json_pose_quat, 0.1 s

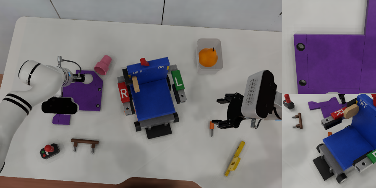R 337 -194 207, 14 48 -87, 96 -28 0, 56. L 487 251 44, 35 -1 -94, 3 100 0, 32. Camera 160 18 920, 30 1 -95, 2 -100 0
{"right": {"position": [0.337, -0.194, 0.207], "rotation": [0.154, -0.774, -0.579, -0.206], "gripper": 0.056}, "left": {"position": [0.487, 0.251, 0.044], "rotation": [0.176, 0.017, 0.984, -0.003], "gripper": 0.032}}

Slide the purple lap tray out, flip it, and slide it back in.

{"right": {"position": [0.336, -0.194, 0.207], "rotation": [0.154, -0.774, -0.579, -0.205], "gripper": 0.058}, "left": {"position": [0.490, 0.250, 0.038], "rotation": [0.175, 0.017, 0.984, -0.003]}}
